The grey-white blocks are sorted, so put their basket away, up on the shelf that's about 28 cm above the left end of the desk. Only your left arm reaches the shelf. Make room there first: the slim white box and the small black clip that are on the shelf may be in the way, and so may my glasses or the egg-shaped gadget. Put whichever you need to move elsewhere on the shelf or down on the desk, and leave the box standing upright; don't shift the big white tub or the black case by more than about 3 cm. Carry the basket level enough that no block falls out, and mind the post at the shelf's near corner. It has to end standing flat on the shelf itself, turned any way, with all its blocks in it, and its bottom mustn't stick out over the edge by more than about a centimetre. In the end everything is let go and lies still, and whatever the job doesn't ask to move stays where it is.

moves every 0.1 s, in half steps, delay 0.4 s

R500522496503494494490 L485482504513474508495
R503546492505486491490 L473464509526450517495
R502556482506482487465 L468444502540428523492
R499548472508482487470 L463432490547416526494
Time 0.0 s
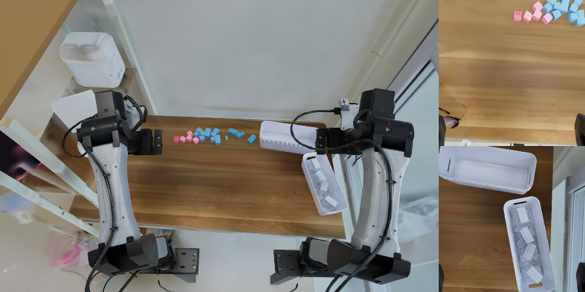C559 R579660344500588548600501499098 L443662346503590543600497500098

R503560460510482483460 L460430483549410526491
R504580450512480481468 L456430483549408528493
R505606454510482483482 L456432485551410528491
R504620468508486487500 L457428487553412530493
R502618486503490492500 L463434492549424528492
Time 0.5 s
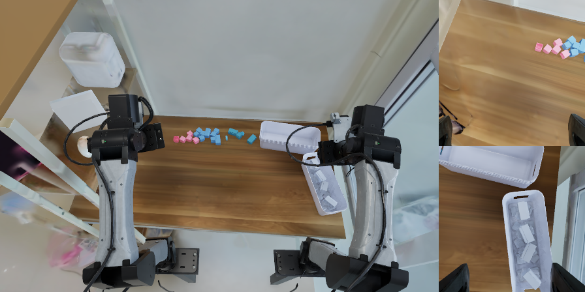C559 R579672342500588548600496507053 L442654348479578558596505527086

R499610494498494496500 L470434498547434526495
R498580498496496498500 L479434504542452519500
R497562494494496499500 L487438505537466512500
R500528498 L490450503529478508500
R500512500 L492462501522486505500
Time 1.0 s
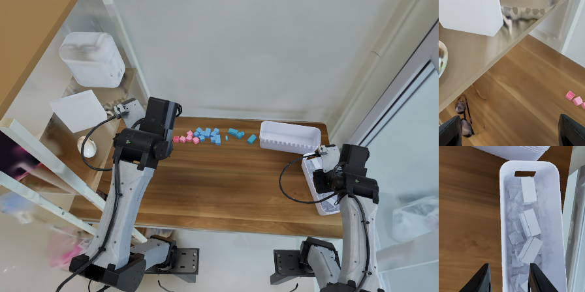C559 R579697335503585552598488514029 L439647346441558556573510567072

R502500504 L494470499514492504500
R501498506 L496474500510496503500
R501498506 L498476502510498503500
R502498504 L498476502508498503500
L498480502506498503500
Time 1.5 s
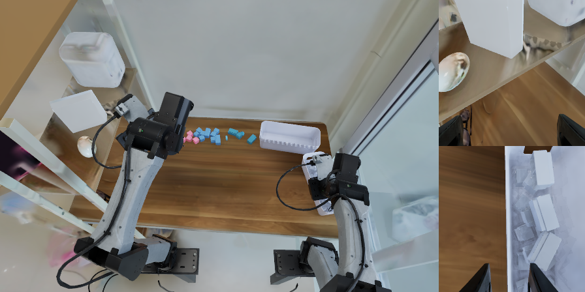C559 R579707334502587549598489515029 L438642347428546552560504580071

L500488502
hold
hold
hold
hold
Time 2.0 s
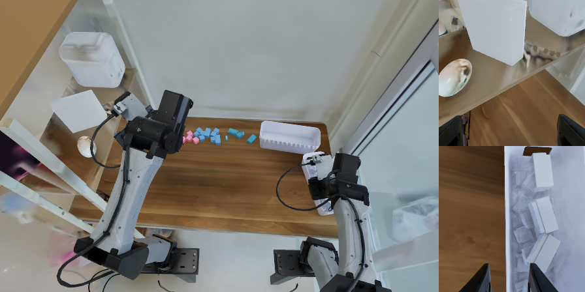C559 R579707334502587549598489516029 L437639347427544553559501581071

hold
R501520510 L480510498492498497500
R502544520 L458518497485496494500
R500564520 L442528497477494491500
R498572516494502503500 L438536497469498488500
R500562514496502503500 L437540484467502488508
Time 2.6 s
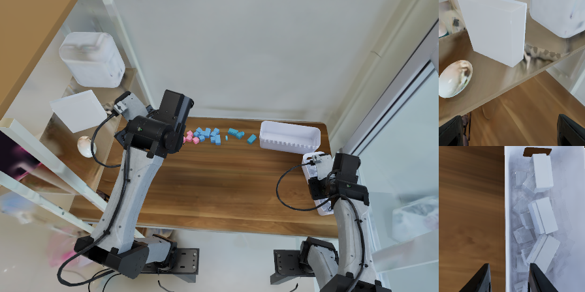C559 R579707335502586550598488516029 L437638347427543552559502581071

R501552510496504503500 L437540474467504486508
R499538506496504503500 L451538472469508486500
R500522502496504503500 L453542470473508487500
R500510498496504503500 L449548472475510487500
R500504500 L456550481477510489500
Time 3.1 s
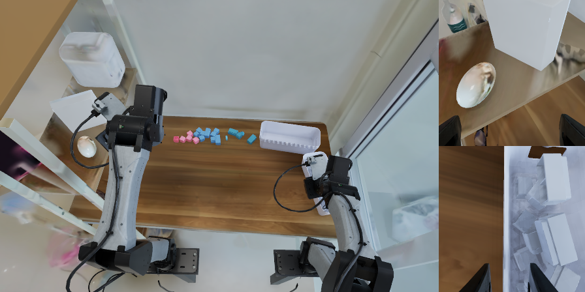C559 R579719340502586552598487518029 L423642345424552539551509586076

L469548492481512492500
R500502500500506502472 L490538501487512492500
R500502500500506502472 L498530500491510495500
R502502500500504502492 L502520498495508495500
L502518496495506495500
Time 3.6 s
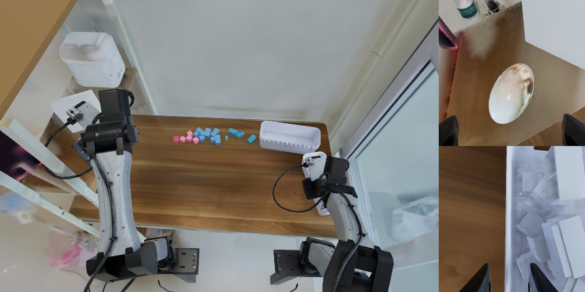C559 R579722341501586550598488518029 L411647340427561531549516586078

L502516496497506496500
L500514496497504496500
R500486496 L500510498
R499472494 L502508498
R493458493 L502506498
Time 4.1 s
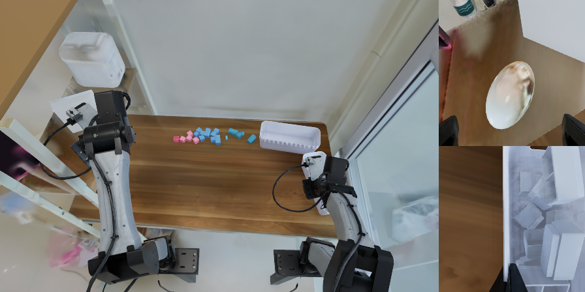C559 R579722341502586550598487517001 L410650340429563531552518584078

R489454495
R488452501506500499500
R491450509508500497500
R494448515513500495500
R496448518513500495500
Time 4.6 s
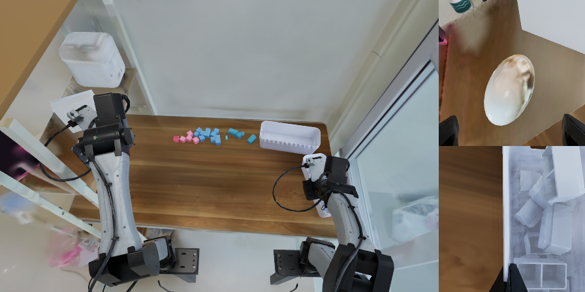C559 R579721338501588547598490516001 L410651340430565531554518582078

R494450517515498494500
R494450515515498494500
R494452515513498493500
R498456516513500495500
R504458521513500495500
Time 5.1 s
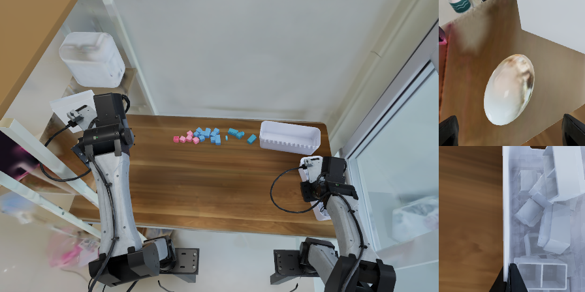C559 R575719335500589545598492516001 L410651340431565531554518582078

R506460519513498493500
R506460519513498493500
R506460519513498493500
R504462519513498493500
R504468517511496495500
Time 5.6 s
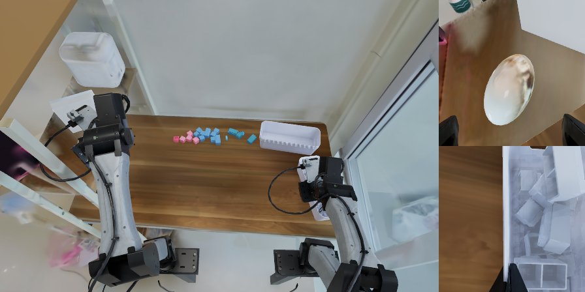C559 R574717335500589545598492516001 L410651340431565531554518582078

R503482508506498497500
R502492504
hold
hold
hold
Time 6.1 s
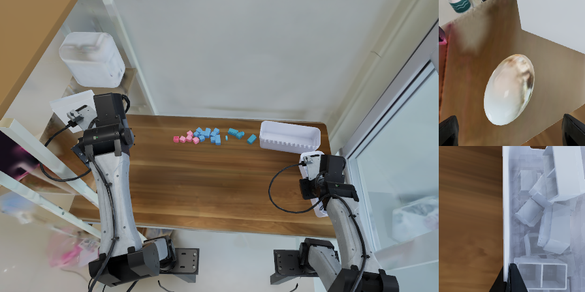C559 R574713337502587549598490515001 L410651340431565531554518582078

hold
R469494502500492500500 L487510507
R441488503500486500500 L473522511
R441488501500488502500 L475526509
R441490503500494502500 L481530510494506499500
R435494502500496502500 L482528512494508499500
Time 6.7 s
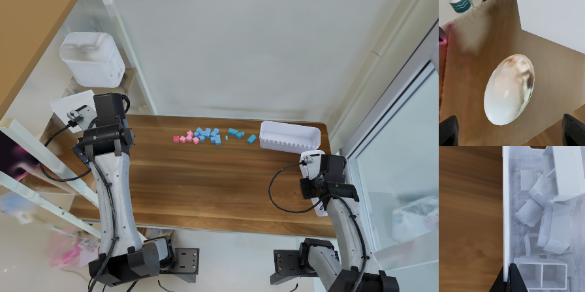C559 R574712337502587550598489516001 L410651340430564531554518583078

R423496505500494502500 L478530512494508497500
R451502502 L489522509494508497500
R453508504496504502500 L491520509494508497500
R443506507498500502500 L490522513494508497500
R424508511498496502500 L486524512494506497500
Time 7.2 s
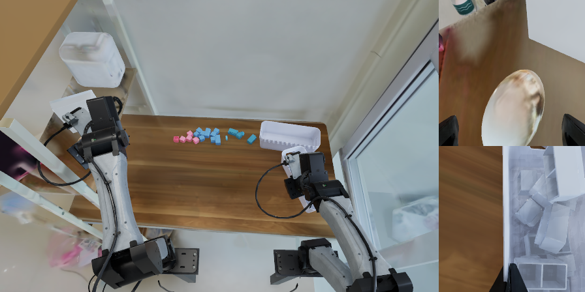C559 R558709338494586551594487532001 L404656342428563530551517585078

R448506510 L493522511494508497500
R450506510500502502500 L499518510495508495500
R441506509500500500500 L503514508495508495500
R422506511500496500500 L503508508494506497500
R448508510 L503508508494506497500
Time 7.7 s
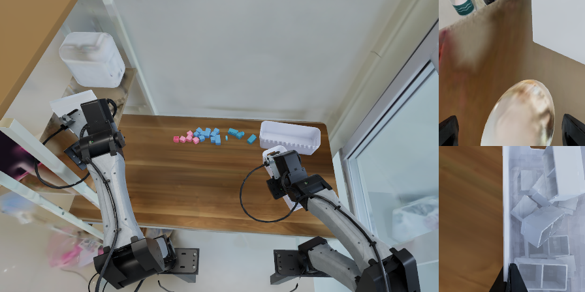C559 R544709338490587549591488541001 L400658343428563531551517584078

R451508508500504502500 L501508508496506498479
R441506509500502500500 L501508506496504498479
R420506509500498502500 L502506504498502498490
R445508507 L502504502
R447510506500502500500 L500500500500500500479
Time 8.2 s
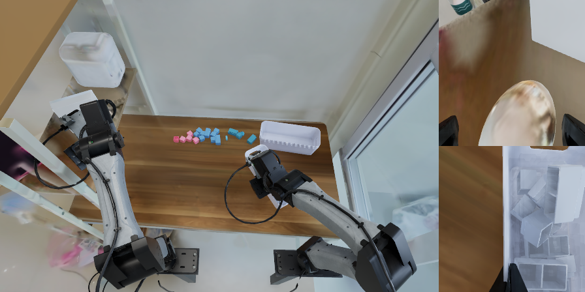C559 R531710339487587548587488547001 L400659343429563531552518583073

R439512505500502500500 L500500500500500500479
R421512507500498500500 L500500500500500500488
R447512506 L500500500500500500488
R447514506 L500500500500500500488
R439518507500504500500
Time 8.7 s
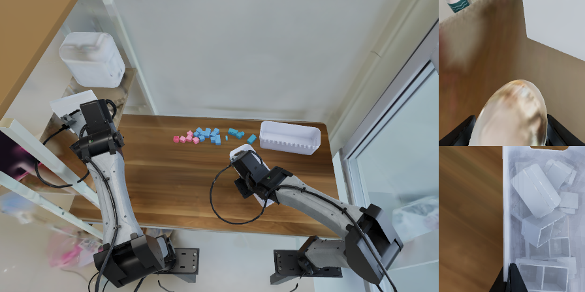C559 R517710339483587547584488552001 L400660344430564531554518582050

R421522507498502500500
R449520504
R449528504500504500500
R445536505
R449536504
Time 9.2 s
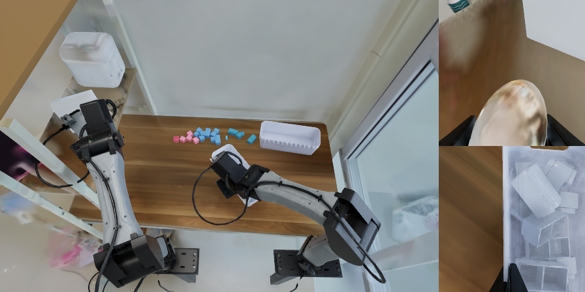C559 R502711340481587546582488557001 L400660344430564531554518582050

R471546503498506496500
R483548506500508498500
R491546507500506498500 L502486498
R500544502498506498500 L504474497
R508540499498506496500 L506464497
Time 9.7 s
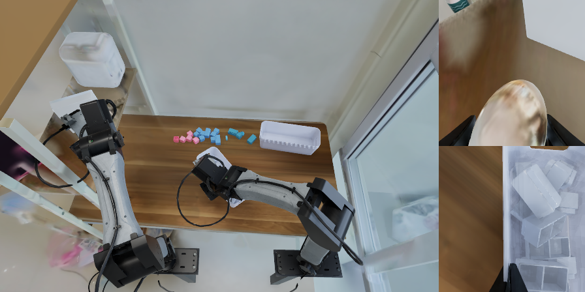C559 R490715340479587545580488559001 L400660344430564531554518582050

R513542495497506494500 L506456501
R517544492497506494500 L503458504508500503490
R517542492495506493500 L504460502510498503490
R521540490495506491500 L506464503508498503490
R521540490495506491500 L508462501508498503490
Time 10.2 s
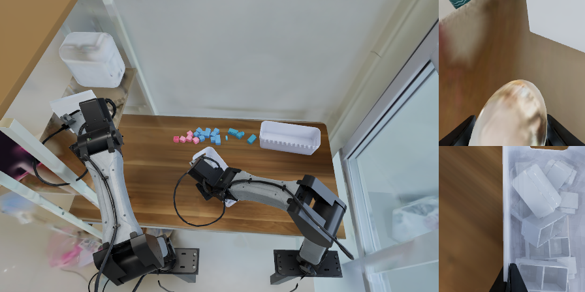C559 R486718341477585547581489558001 L401659343431567529554520582050

R521540490495506491500 L508460501510498503490
R521540490495506491500 L506460501509498505490
R517534492495504491500 L504466502509498505490
R511520495498504496500 L502470502509496505490
R504510497 L500474500507496505490
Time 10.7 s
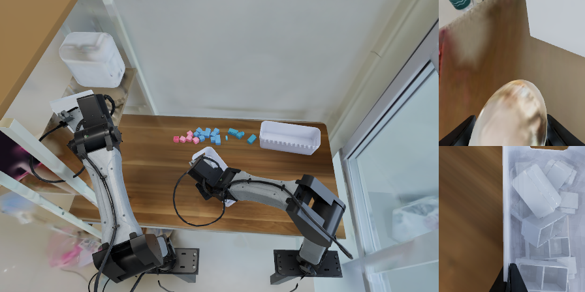C559 R486718342477585547581490558001 L402656342432567529555521581050

R504510497 L500474500507496505490
R504510497 L500474500507496505490
R504510497 L500474502509496505490
R504508497 L498480500508496503490
R504508497 L498488500
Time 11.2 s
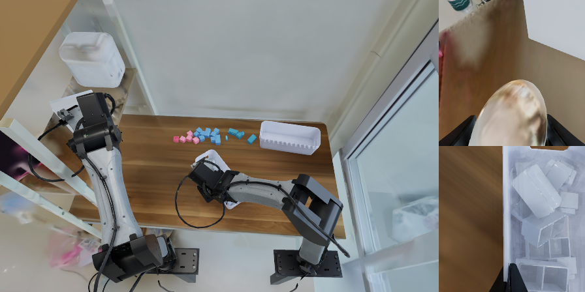C559 R488722341481586547582487556001 L402655342432567530555520581050

R504508497 L500492500
R503508494
R501506494
R502506496
R502504496496500500528 L536498502500508500505
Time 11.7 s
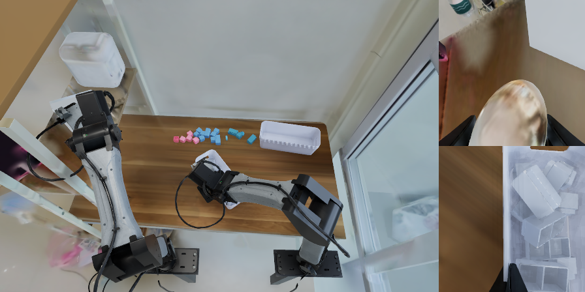C559 R488722341481586548582487556001 L402652342430565531553518582050

R502502496496500500528 L572496507500516500500
R498498498498498500517 L609500519504528500500
R494490499 L620500526510534501500
R494490501 L607526529510536501500
R496490502 L587560531504534500500
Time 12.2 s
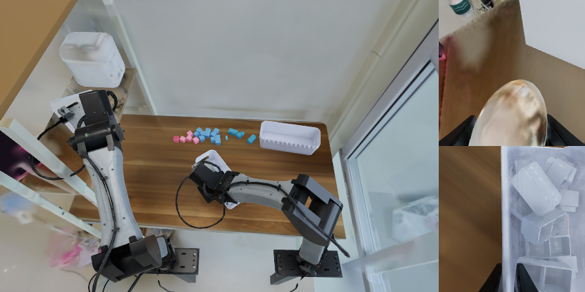C559 R489723340482586547582487556019 L406652343431565532556519581050

R502470496498498498500 L561602531500534502500
R509448489497498496500 L545630530496536503500
R499416494 L526658517490534503500
R479382506509498513500 L517670510487532505500
R482372512512500522500 L512678503485526504500
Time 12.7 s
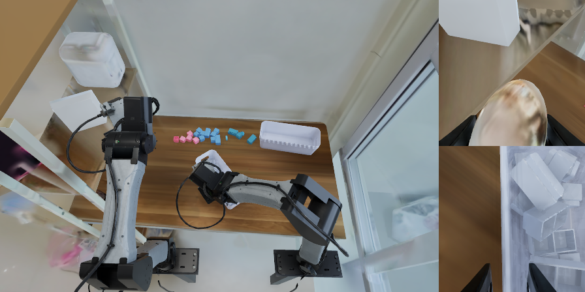C559 R490724340483588545582487555027 L429654352442560555575512565050

R499380512512504522500 L508680497484520502500
R545396513506512519500 L515680492484514500500
R580406520504520519500 L523680491486512500500
R612410523504526519500 L526678485482510500500
R629424513500528516500 L529670475480508502500
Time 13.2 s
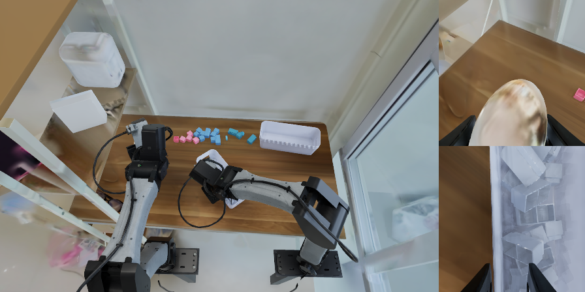C559 R495716336490591541581484556027 L433682358451556567584511552050

R632428508498528514500 L520638470480504502500
R628426505499526512500 L510614469482502502500
R624424505503524512500 L500588468484500502500
R622424507505524513500 L496578463482500502500
R620420510509522511500 L496556465484500500500
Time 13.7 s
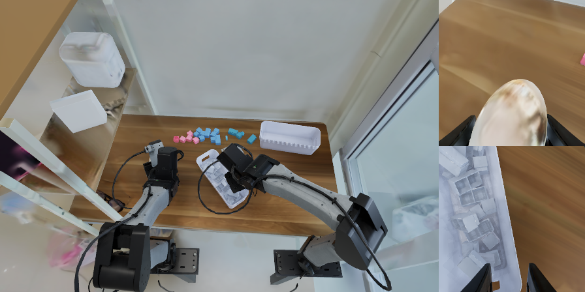C559 R516702339491591541591490540027 L438713359455558568587513547050

R617416514511522511500 L497538471490500501500
R601414518515518510500 L497526477494500499500
R586418518517514508500 L497526477492500501500
R563430516517508506500 L497526477492500501500
R547436514518506504500 L497524477492500501500
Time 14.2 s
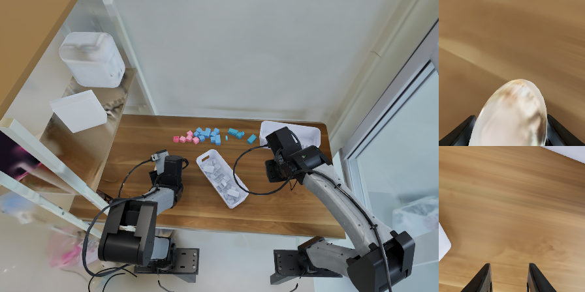C559 R547692339499592538599495513027 L439725357455563563588517545050

R523446511516498502500 L498520482494500499529
R507454507514494500500 L499510490496500500529
R499460506514492500500 L501506494498500500516
R497462506512494499500 L500504496
R497462506514494500500 L500504496
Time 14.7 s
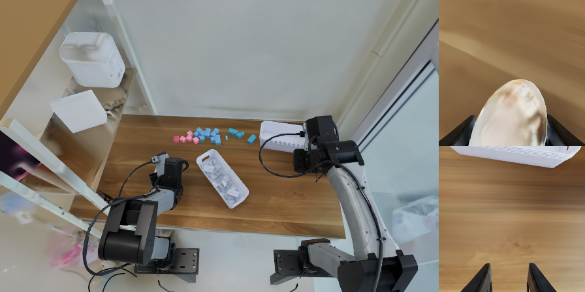C559 R564684342502592540600499496027 L438727355455564562587518545056

R499462506514494500500
R500470504512494499500
R500478504508496501500
R500490502
hold
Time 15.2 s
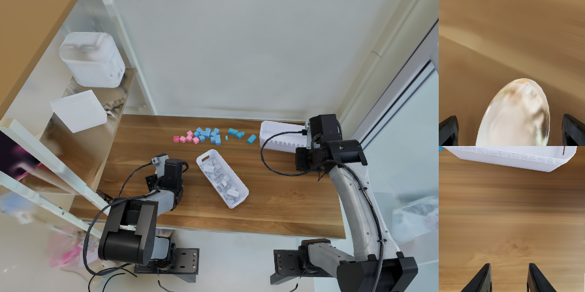C559 R564682342502591542600499497027 L438728354455564562587518545078

hold
hold
R528486503 L509482489
R552470504 L517466476
R552470506 L518452482506500499500
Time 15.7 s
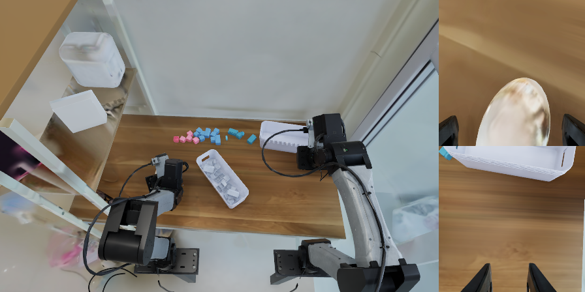C559 R564679343501589546600500500027 L438728354455565562587518545078

R549474510498492500500 L518440488512498499500
R553478508494490501500 L518440482510496499500
R549480510496490502500 L517438490512496499500
R539482511498490502500 L524432503517496496500
R531488508496490502500 L532430506517496494500
R517496508496490502500 L555434513515498492495
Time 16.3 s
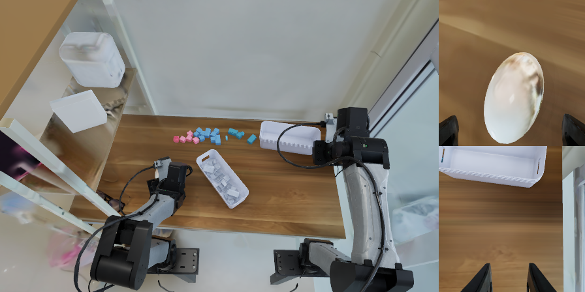C559 R575672343502588548600500495027 L442725347456568559588522542078

R505504507496492502500 L572436521518498488495
R496510503496494503500 L573442527518496486500
R496510503496496503500 L572444521516494486478
R498510502496498503500 L575444517514494486478
R498510502494498503500 L582440518514494484489
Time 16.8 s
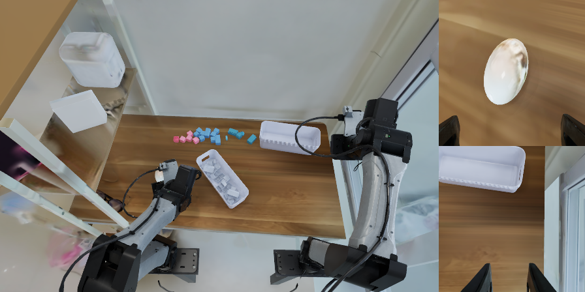C559 R584667345502588548600499497027 L449719342458568559590522538075

R500510502 L556450519514492484500
R500506502 L560458519515494480479
L569462516511500479480
L589462517507506475491
L591458511507500479495
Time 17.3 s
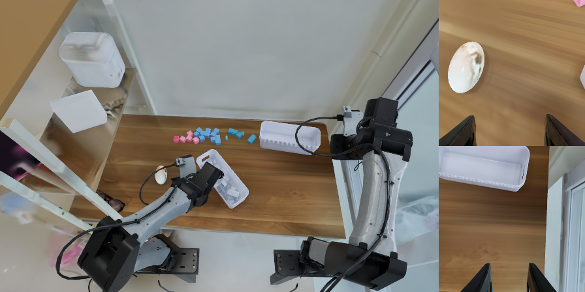C559 R584668345500588547600500500027 L465712343463570561592518536052

L592456503506496485495
L595454501508490487500
L566460508512488485500
L564456508514484488500
L566450502511480495500
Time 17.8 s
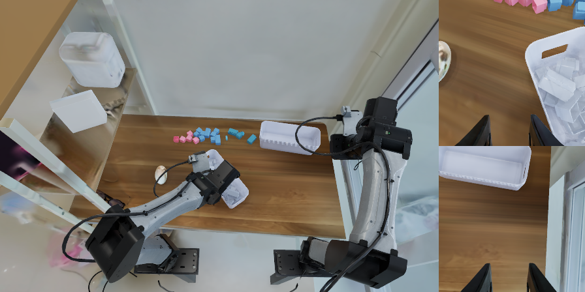C559 R584668345499589546600501500027 L479708343470572563594510533029

L585446500512480497500
L566456508515482490500
L566460506517478492500
L568460502514476498500
L576466503515478496500
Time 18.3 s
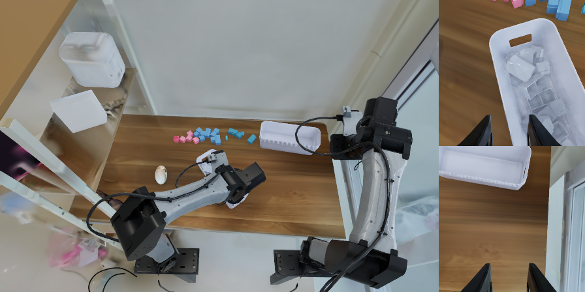C559 R584668345499589546600501500027 L493703340466572560592513537028

L568482506515478494500
L559492511513476495500
L545496511511482495500
L528510515511486493500
L514512516509490493500
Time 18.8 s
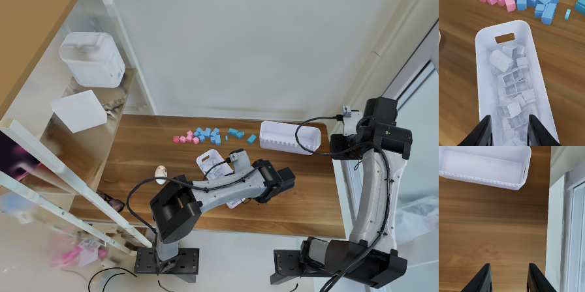C559 R584668345499589546600501500027 L506698339456568558587516547028

L512514520507494495500
L512516520504494497500
L508510517
L504508517
L502506518
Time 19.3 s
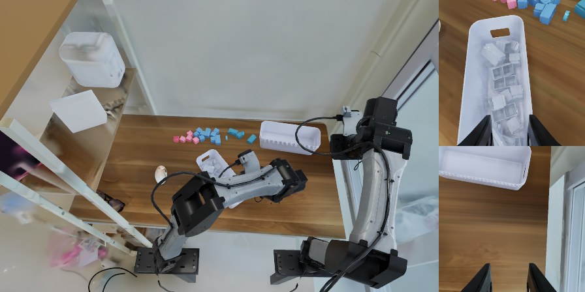C559 R584668345499589546600501500027 L512701339450566556582515555028

L498508518
L492512517
L488516515
L488512513501498506500
L491504511499500506500
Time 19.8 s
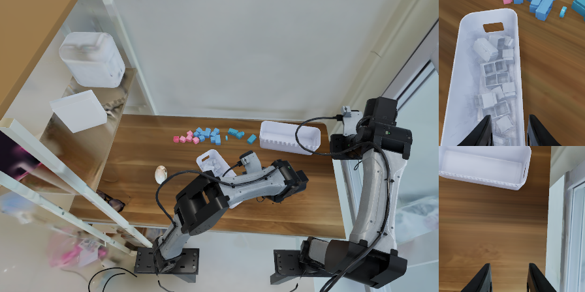C559 R584668345499589546600501500027 L514704341451566556582513556028

L493502511
L493500511
L493500509
L493500509
L495500507
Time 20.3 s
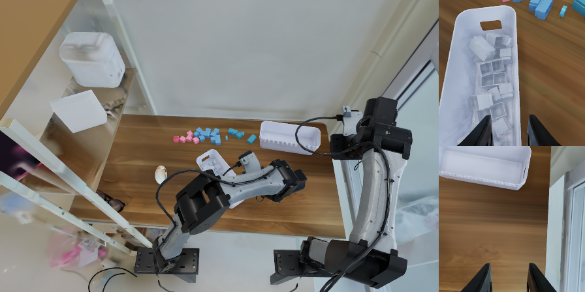C559 R584668345499589546600501500027 L513706342451567556581511557028

L497500506
hold
hold
hold
hold
L492524515
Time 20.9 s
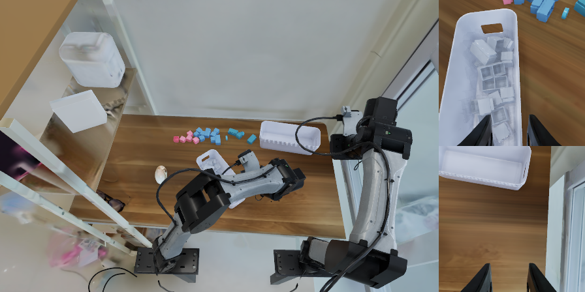C559 R584668345499589546600501500027 L513707343450566556581513557028

L485548528
L472564531
L465566524497500508500
L470560519497502508500
L474552515497502508500
L481532508497504508500
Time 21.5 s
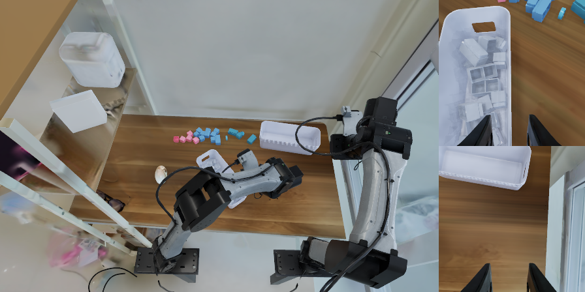C559 R584668345499589546600501500027 L512711346452566557581509558028

L490516501497504506500
L494506497
L496504498
L497504496500500500471
L498504496500500500471
